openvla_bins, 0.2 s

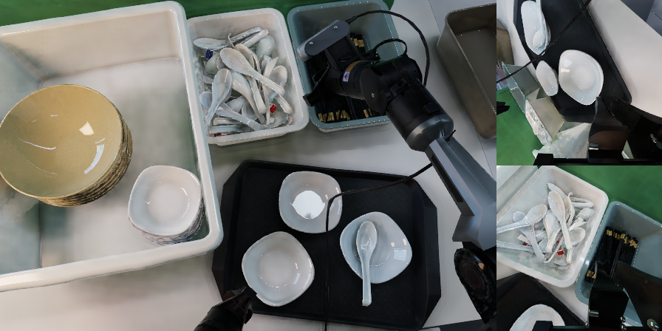R 143 -166 728, -21 -23 95, 82 -57 4, 27. L -9 238 686, 37 -16 91, -55 75 36, 15. Camera 793, 0 -34 -94

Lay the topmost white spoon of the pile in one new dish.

93 131 130 139 132 94 71 114 121 110 117 128 109 38
